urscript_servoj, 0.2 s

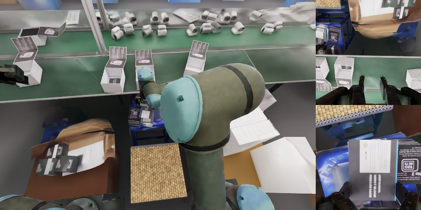R joints 107 -51 101 -141 -90 31, 549 0 -74, 0 0 -100, 24 97 0, 79. L joints 73 -125 112 -105 -82 -16, 381 369 415, 48 1 -88, -3 100 -1, 29. Camera 74 9 737, 51 -8 -86, -10 -99 4
servoj([1.8677, -0.8886, 1.7687, -2.4523, -1.5788, 0.5472]) # right
rq_move(26) # right
servoj([1.2739, -2.1901, 1.9537, -1.8254, -1.4305, -0.2732]) # left
rq_move(170) # left

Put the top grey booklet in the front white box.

servoj([1.8677, -1.0530, 1.6835, -2.2019, -1.5778, 0.7813]) # right
rq_move(55) # right
rq_move(169) # left
